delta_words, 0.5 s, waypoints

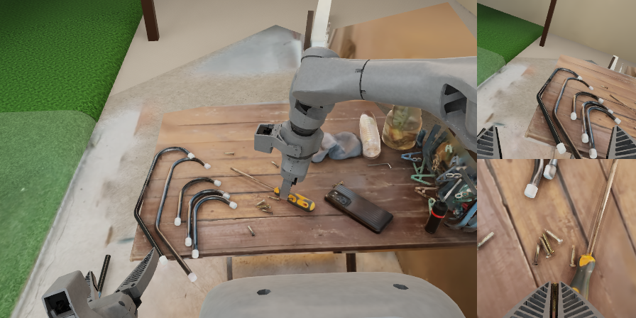R 96 707 680, -9 98 16, 33 -12 94, 4. L -232 621 421, -4 39 92, 94 -30 16, 119. Camera 769, -2 65 76, 100 3 0

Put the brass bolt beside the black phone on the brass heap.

R left 38 down 16 away 4 tipaway 1 tipleft 1 close 4 L open 1
